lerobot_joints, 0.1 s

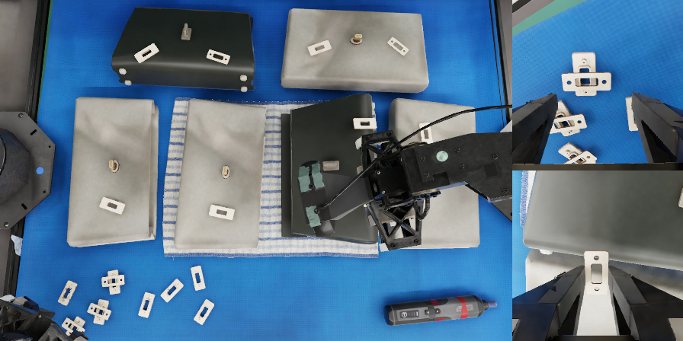R joints 11 -2 26 0 67 0, -59 -157 120, 1 -2 -100, 98 19 0, 14. L joints -60 4 38 0 49 60, -258 320 38, 2 1 -100, 50 86 2, 52. Camera -159 12 778, 21 1 -98, 1 -100 -1
{"right_j1.pos": 11.3, "right_j2.pos": -1.7, "right_j3.pos": 26.3, "right_j4.pos": 0.0, "right_j5.pos": 66.8, "right_j6.pos": -0.2, "right_grip.pos": 24, "left_j1.pos": -60.5, "left_j2.pos": 3.5, "left_j3.pos": 38.5, "left_j4.pos": -0.4, "left_j5.pos": 49.2, "left_j6.pos": 60.2, "left_grip.pos": 87}

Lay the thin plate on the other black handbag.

{"right_j1.pos": 11.4, "right_j2.pos": 0.7, "right_j3.pos": 27.1, "right_j4.pos": 0.0, "right_j5.pos": 63.8, "right_j6.pos": -0.1, "right_grip.pos": 0, "left_j1.pos": -61.0, "left_j2.pos": 6.4, "left_j3.pos": 38.6, "left_j4.pos": 0.0, "left_j5.pos": 45.9, "left_j6.pos": 59.0, "left_grip.pos": 88}
